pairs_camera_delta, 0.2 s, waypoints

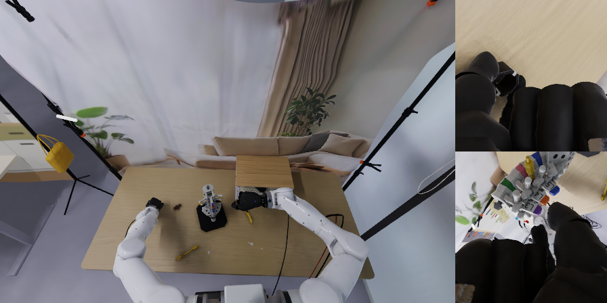R 47 269 1051, -56 56 61, 82 44 36, 16, tips 5 -132 204, 13 -150 195, -20 -127 106, -7 -125 94, 13 -116 90. L -472 380 1336, -27 66 70, -1 -73 68, 29, tips -18 134 207, 1 167 201, -19 130 105, -5 128 94, 12 123 87. Camera 1270, 1 -67 -74

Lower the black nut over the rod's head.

R: position x=+0 y=+0 z=+0 grip=+3 thumb thumb_x=+1 thumb_y=+0 thumb_z=+0 index index_x=+0 index_y=+1 index_z=-1 | L: position x=+0 y=-23 z=-22 rotation rx=+0.5 ry=+0.0 rz=+0.0 grip=-12 thumb thumb_x=+0 thumb_y=+0 thumb_z=+0 index index_x=+0 index_y=+1 index_z=+0
